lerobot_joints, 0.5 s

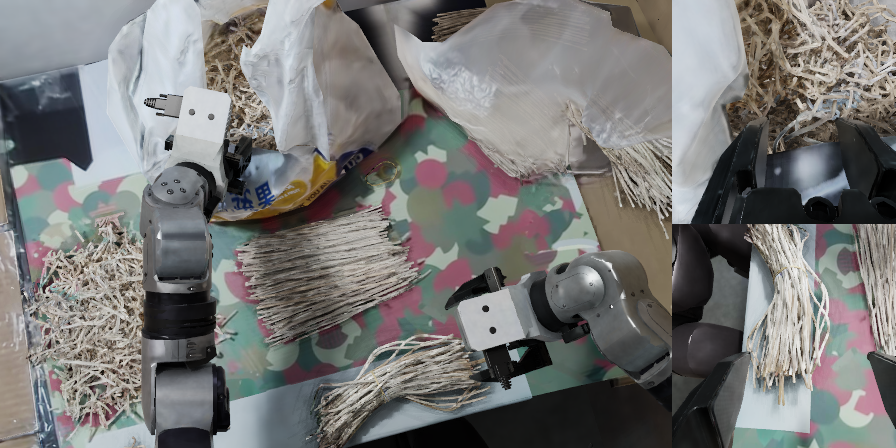R joints -7 -65 6 -32 14 27 74, 170 -131 106, -5 59 -81, 100 8 0, 69. L joints -59 10 -2 29 6 59 -27, 437 65 96, 64 -36 -68, -48 -88 1, 38. Camera 80 22 989, 26 -6 -97, -21 -98 0
{"right_j1.pos": -6.5, "right_j2.pos": -65.0, "right_j3.pos": 6.1, "right_j4.pos": -32.3, "right_j5.pos": 14.4, "right_j6.pos": 27.3, "right_j7.pos": 73.8, "right_grip.pos": 85, "left_j1.pos": -59.2, "left_j2.pos": 9.6, "left_j3.pos": -2.4, "left_j4.pos": 28.7, "left_j5.pos": 6.2, "left_j6.pos": 59.4, "left_j7.pos": -27.5, "left_grip.pos": 47}

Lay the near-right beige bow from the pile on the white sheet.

{"right_j1.pos": -6.5, "right_j2.pos": -65.0, "right_j3.pos": 6.1, "right_j4.pos": -32.3, "right_j5.pos": 14.4, "right_j6.pos": 27.3, "right_j7.pos": 73.8, "right_grip.pos": 85, "left_j1.pos": -48.4, "left_j2.pos": 24.6, "left_j3.pos": -8.6, "left_j4.pos": -6.6, "left_j5.pos": 3.6, "left_j6.pos": 76.9, "left_j7.pos": -42.2, "left_grip.pos": 48}
